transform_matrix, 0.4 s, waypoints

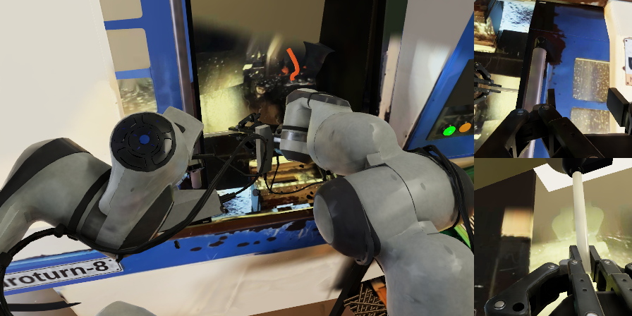R 673 236 258, 32 90 -29, 37 16 91, 13. L 307 287 440, 54 22 -81, -48 87 -8, 56. Camera -122 53 966, 69 15 -71, 21 -98 0
right matrix: -0.873 0.370 0.319 0.673 0.398 0.161 0.903 0.236 0.283 0.915 -0.288 0.258; gripper: 0.013
left matrix: -0.689 -0.480 0.543 0.307 -0.433 0.874 0.222 0.287 -0.581 -0.082 -0.810 0.440; gripper: 0.056

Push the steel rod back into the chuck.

right matrix: -0.873 0.370 0.318 0.667 0.398 0.162 0.903 0.245 0.283 0.915 -0.289 0.257; gripper: 0.000
left matrix: -0.689 -0.481 0.542 0.307 -0.433 0.873 0.224 0.287 -0.581 -0.080 -0.810 0.440; gripper: 0.055
